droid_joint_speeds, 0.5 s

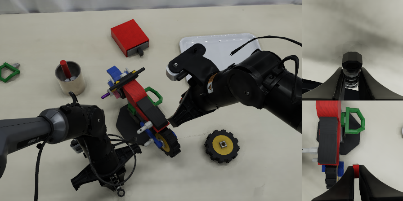R joints 39 82 -66 3 54 -4, 271 -86 208, 30 27 -91, 65 -76 -1, 6. L joints -37 105 -49 -31 50 -46, 147 73 38, -34 -22 -91, 48 -88 3, 18. Camera -6 20 737, 47 -5 -88, -4 -100 4

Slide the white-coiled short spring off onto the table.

[0.00, 0.00, 0.00, 0.00, 0.00, 0.00, 1.00, 0.00, 0.07, 0.02, -0.05, -0.08, 0.06, 1.00]
